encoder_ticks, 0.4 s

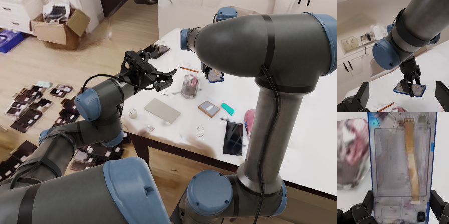R joints -147 -112 -99 -60 90 -10, 212 -797 103, -1 0 -100, -74 -67 0, 75. L joints -130 -124 -94 25 30 27, 300 -497 358, -19 -98 -11, -93 21 -30, 87. Camera -10 -6 818, 33 -53 -78, -85 -52 -1
379,778,921,1370,3072,1938,75,570,642,979,2337,2387,2357,87

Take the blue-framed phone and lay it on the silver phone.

379,782,924,1368,3072,1938,35,570,642,979,2337,2387,2357,88
